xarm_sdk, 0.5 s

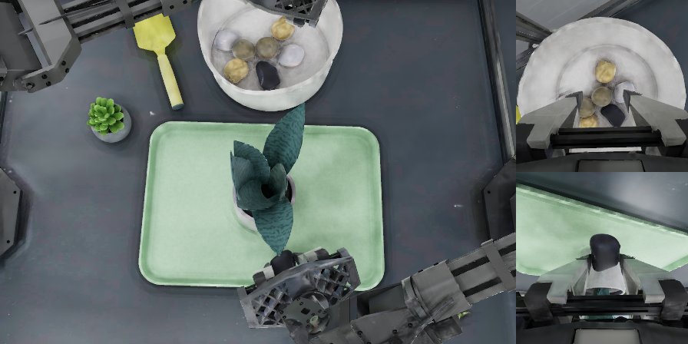R -78 -43 67, 45 17 -88, -34 94 0, 36. L 316 -36 106, 29 -13 -95, -44 -90 -2, 53. Camera -152 1 791, 28 -1 -96, -1 -100 1
right.set_servo_cartesian([-78.4, -43.3, 66.6, 179.7, 28.4, -160.0])
right.set_gripper_position(492)
left.set_servo_cartesian([315.6, -36.0, 105.7, -179.0, -18.7, -26.4])
left.set_gripper_position(718)

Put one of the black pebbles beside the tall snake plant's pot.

right.set_servo_cartesian([-79.0, -20.3, 65.5, 179.9, 29.7, -159.4])
right.set_gripper_position(277)
left.set_servo_cartesian([319.6, -45.8, 108.5, -179.2, -20.6, -20.8])
left.set_gripper_position(723)
